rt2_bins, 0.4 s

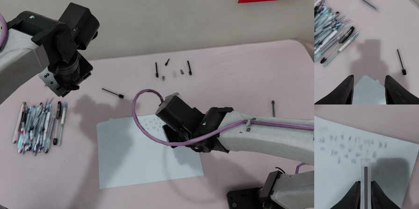R 231 -103 52, 41 13 -90, 31 -95 1, 11. L 344 169 183, 28 22 -94, 64 -77 1, 34. Camera 2 -5 709, 43 -7 -90, -13 -99 2

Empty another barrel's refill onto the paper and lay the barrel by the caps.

0 114 125 137 145 41 128 255 158 62 75 124 132 163 158
